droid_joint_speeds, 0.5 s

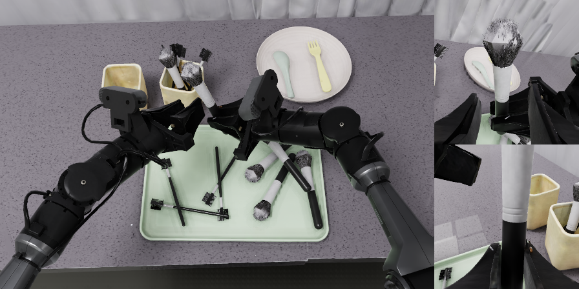R joints 16 106 -90 74 53 -85, 427 8 183, 30 88 -36, 93 -35 -8, 17. L joints -23 83 -71 -65 18 40, 400 58 245, 75 -61 -26, -46 -76 45, 45. Camera 8 -2 857, 47 1 -88, 1 -100 -1

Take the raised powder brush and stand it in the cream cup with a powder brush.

[0.00, 0.00, -0.01, 0.00, 0.00, 0.00, 1.00, -0.02, 0.16, -0.21, 0.15, 0.01, -0.15, 0.53]
